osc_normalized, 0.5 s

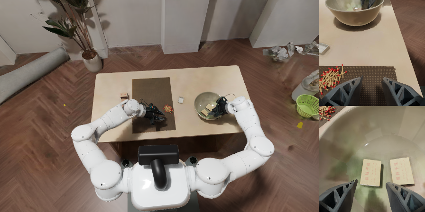R 493 -369 71, 33 45 -83, 69 -72 -12, 41. L 449 -30 100, 5 -78 -63, -100 -6 -1, 26. Camera -118 -1 1262, 49 -1 -87, -3 -100 -1

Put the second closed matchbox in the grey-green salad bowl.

[-0.154, -0.183, 0.257, -0.097, -0.096, -0.003, 0.05, 0.000, 0.000, 0.000, 0.000, 0.000, 0.000, 0.42]
